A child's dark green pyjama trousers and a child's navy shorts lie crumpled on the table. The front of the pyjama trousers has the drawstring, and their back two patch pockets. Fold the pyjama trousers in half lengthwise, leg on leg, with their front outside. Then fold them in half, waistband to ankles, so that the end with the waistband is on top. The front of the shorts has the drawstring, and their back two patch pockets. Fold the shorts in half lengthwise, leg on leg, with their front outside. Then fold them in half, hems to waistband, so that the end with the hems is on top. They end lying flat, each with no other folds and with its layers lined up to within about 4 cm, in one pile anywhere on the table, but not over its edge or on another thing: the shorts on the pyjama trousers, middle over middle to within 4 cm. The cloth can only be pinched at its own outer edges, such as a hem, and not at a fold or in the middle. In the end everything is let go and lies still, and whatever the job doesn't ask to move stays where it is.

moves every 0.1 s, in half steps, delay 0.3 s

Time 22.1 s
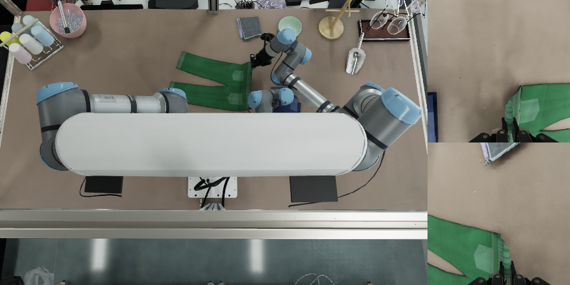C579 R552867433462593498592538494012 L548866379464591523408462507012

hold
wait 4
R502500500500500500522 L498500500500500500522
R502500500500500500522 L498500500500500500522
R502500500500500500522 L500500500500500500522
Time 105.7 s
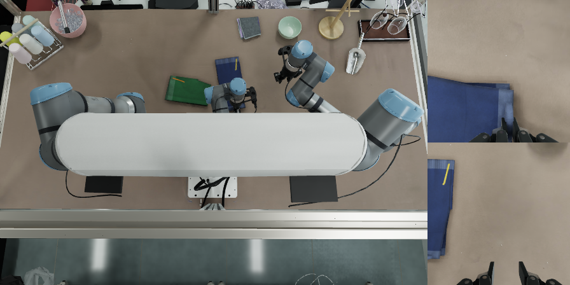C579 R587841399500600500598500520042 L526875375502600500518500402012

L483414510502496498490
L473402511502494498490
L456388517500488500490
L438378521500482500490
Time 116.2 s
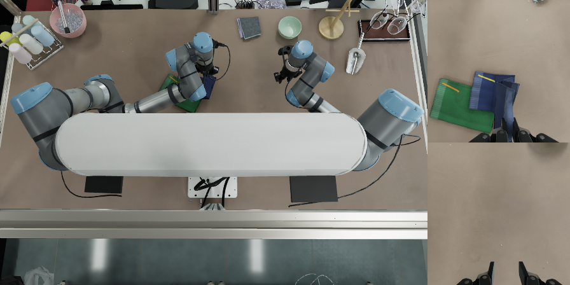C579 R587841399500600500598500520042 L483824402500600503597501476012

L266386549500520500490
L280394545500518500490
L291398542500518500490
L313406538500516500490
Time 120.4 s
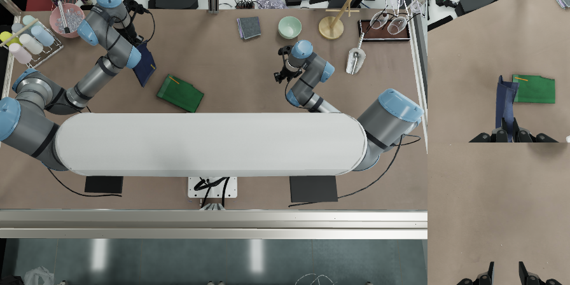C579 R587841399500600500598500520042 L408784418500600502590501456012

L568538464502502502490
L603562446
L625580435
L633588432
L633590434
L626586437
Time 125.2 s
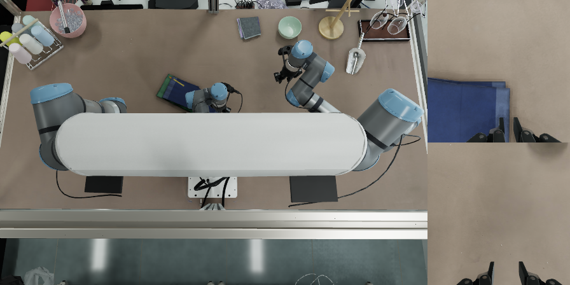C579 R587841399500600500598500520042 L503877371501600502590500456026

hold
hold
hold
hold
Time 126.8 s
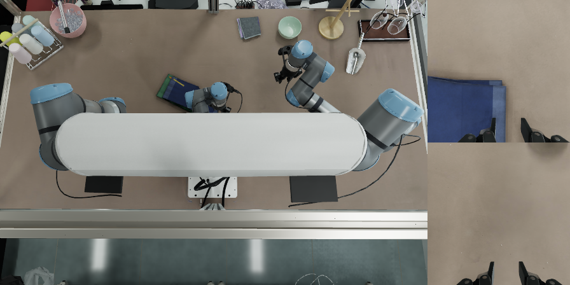C579 R587841399500600500598500520042 L502875371500600502590501456042

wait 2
L493514507498498500500
L485524514496498502500
L484530516494498503500
L484534516496498502500
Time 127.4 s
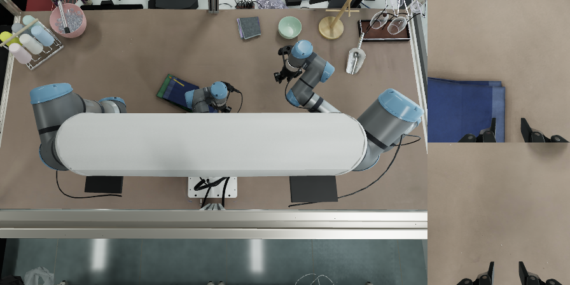C579 R587841399500600500598500520042 L503874371501600502590500456042

L487532512
L493530507
L494524505
L496516502
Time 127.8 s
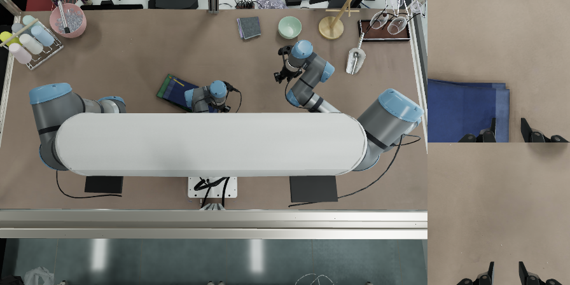C579 R587841399500600500598500520042 L501877373500600501590500456042

L496510500498498500460
L496506500498498500460
L496504500498498500460
L496504500
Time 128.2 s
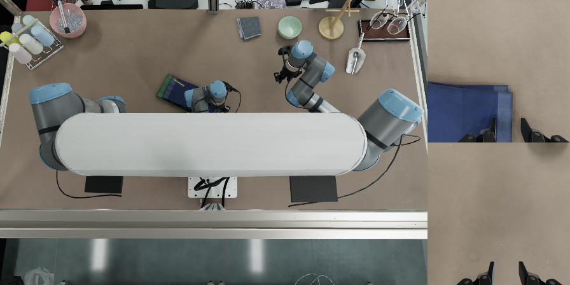C579 R587841399500600500598500520042 L501880373500600501590500457042

L498502500500500502470
L498504498500500502483
L498502498500500502488
L498502498500500500488
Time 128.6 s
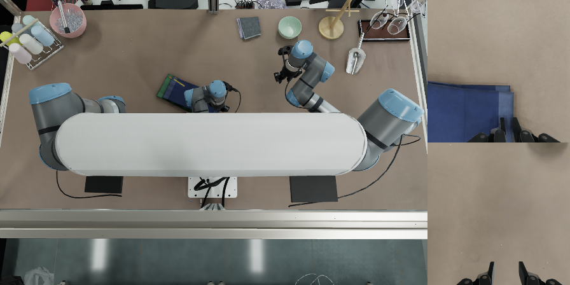C579 R587841399500600500598500520042 L501880373500600500590500457015

L498502498500500500488
hold
hold
hold
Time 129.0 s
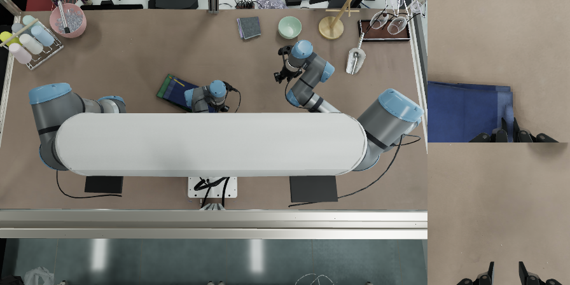C579 R587841399500600500598500520042 L501881374500600500590500457013

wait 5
L498468498
L496436498500502502490
L494402499
L492376503
L475348511
L460326521
L431318534499502494490
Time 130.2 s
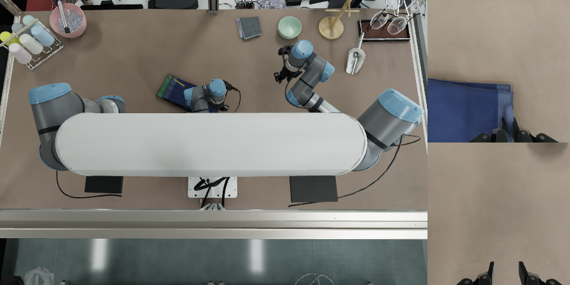C579 R587841399500600500598500520042 L500875373499600500590501457012

L407320545497500492490
L378338556491500477490
L359354567484500464490
L339384575479500454490
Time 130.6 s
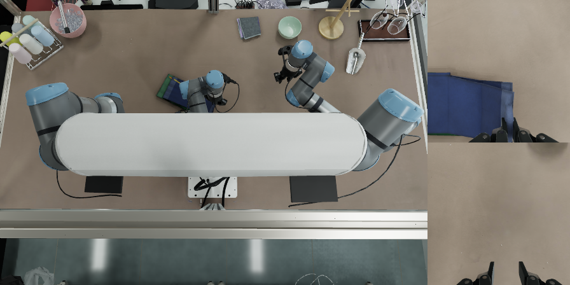C579 R587841399500600500598500520042 L496856376500600500590500457012

L326408582476502446490
L317444585475502442490
L309472588475502442490
L309510586475502442490
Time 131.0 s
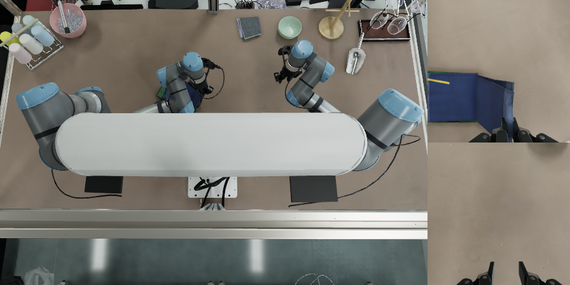C579 R587841399500600500598500520042 L480839384512599494590487458012

L309542586474502445490
L324580577474502445490
L337612569474502445490
L363638554476502450490
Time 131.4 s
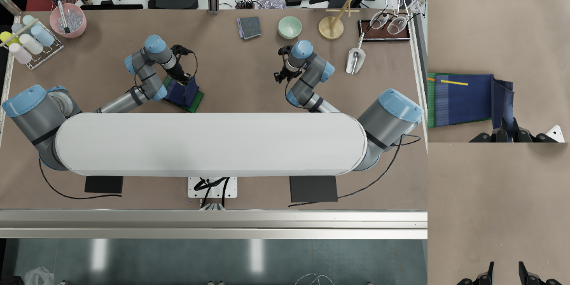C579 R587841399500600500598500520042 L458835395535592483583461461012

L386656541479502454490
L413656528484502466490
L436650517489502475490
L455616509492502483490
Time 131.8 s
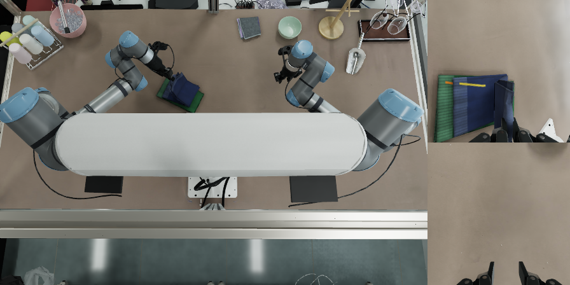C579 R587841399500600500598500520042 L440846404554580474573441466012

L474578499495502491490
L487542495
L496520496
L502508496
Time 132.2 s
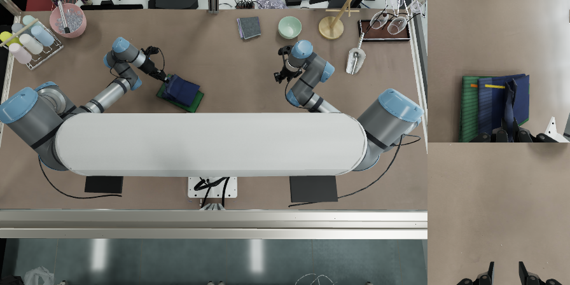C579 R587841399500600500598500520042 L432863408562572470565431469012

L504504498
L504500498
L504500498
hold
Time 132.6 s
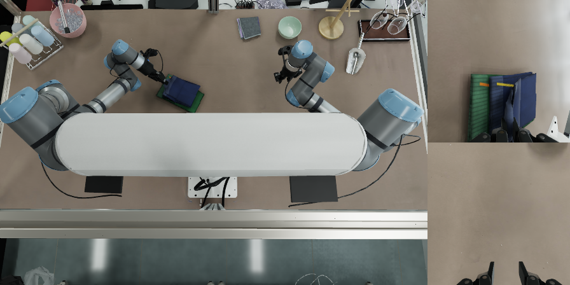C579 R587841399500600500598500520042 L430867408563571469564430469012

hold
hold
hold
hold
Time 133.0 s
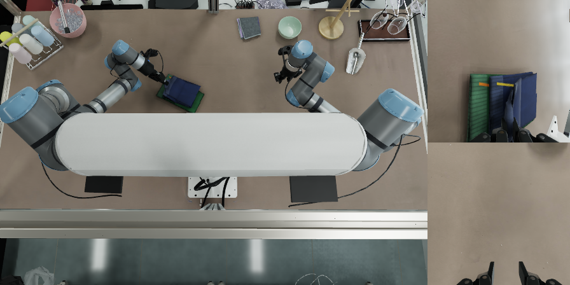C579 R587841399500600500598500520042 L431867407563571469564430469012

hold
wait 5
L500500502500500500522
L500500502500500500522
L500500502500500500522
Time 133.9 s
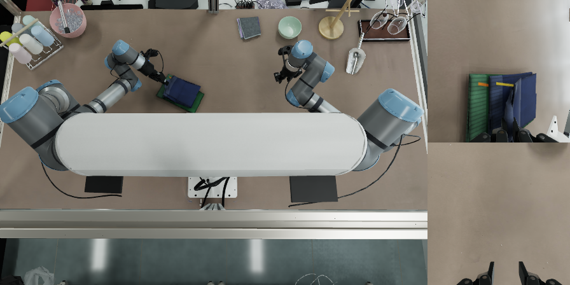C579 R587841399500600500598500520042 L431867407563571469564430469012

L500498502500500500522
L500498502500500500515
hold
hold
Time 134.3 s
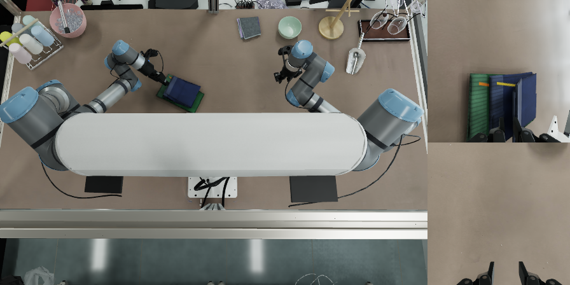C579 R587841399500600500598500520042 L431867407563571469564430469026

hold
hold
hold
hold
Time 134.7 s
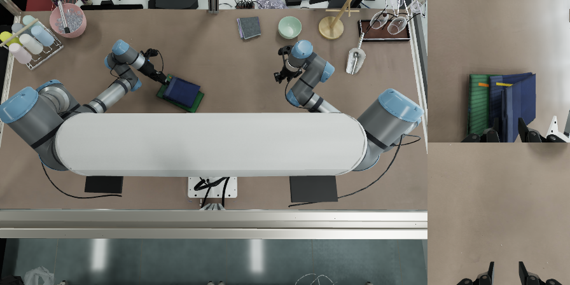C579 R587841399500600500598500520042 L431867407563571469564430469034

hold
hold
L489478505
L475454511
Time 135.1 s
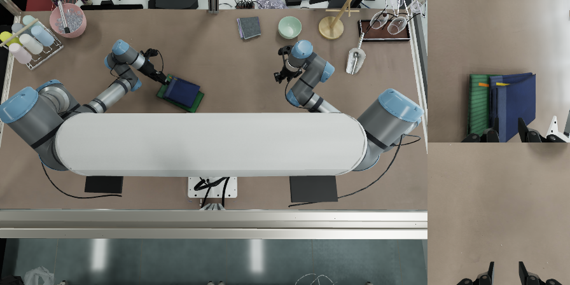C579 R587841399500600500598500520042 L431867407563571469564430469034

L468434518507500511508
L465434514510500517508
L462424518516500530508
L465434512516500530508
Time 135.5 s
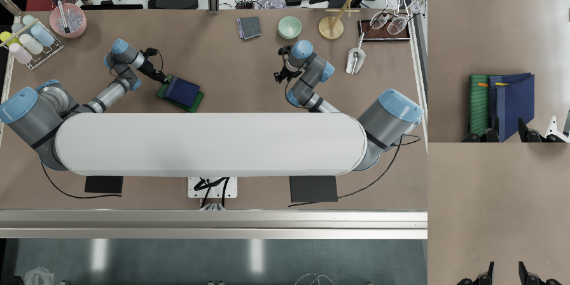C579 R587841399500600500598500520042 L430865408563571469564430469034

L469436514521498544500
L468446506521500544500
L465436508529500563500
L461434509535500577500
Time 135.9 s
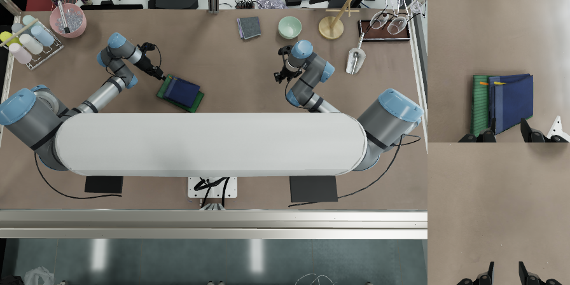C579 R587841399500600500598500520042 L426857411556579473571438466042

L457428509540500588500
L458436505538502584500
L458442501533502577500
L470456499524502554500
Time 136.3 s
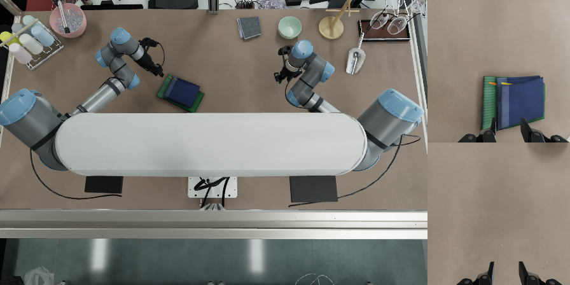C579 R587841399500600500598500520042 L423849413536592484583460461042

L480472498514502535500
L490484497508502519500
L496492498505502509500
L500496498
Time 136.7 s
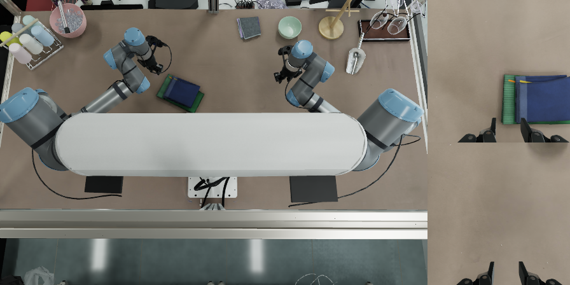C579 R587841399500600500598500520042 L419843414506600497590494457042

hold
hold
hold
hold
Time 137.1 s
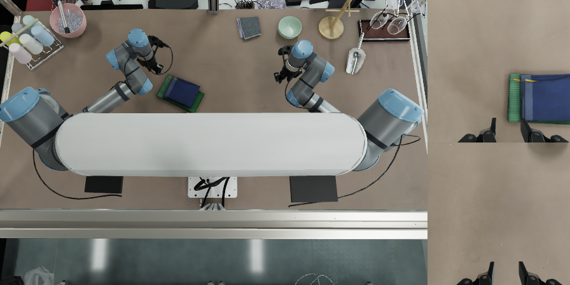C579 R587841399500600500598500520042 L417841414500600500590500457042

hold
hold
hold
hold
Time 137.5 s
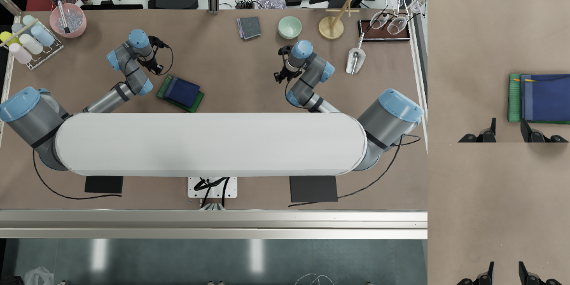C579 R587841399500600500598500520042 L418841414499600501590501456042

hold
hold
hold
hold
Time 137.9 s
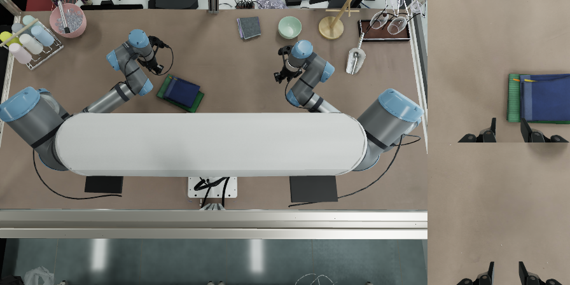C579 R587841399500600500598500520042 L418841414500600501590501456042

hold
hold
hold
hold
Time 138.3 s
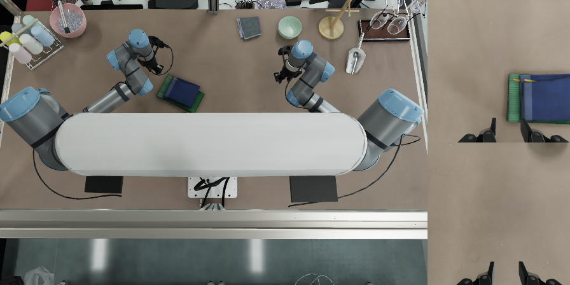C579 R587841399500600500598500520042 L418841414500600501590500456042

done
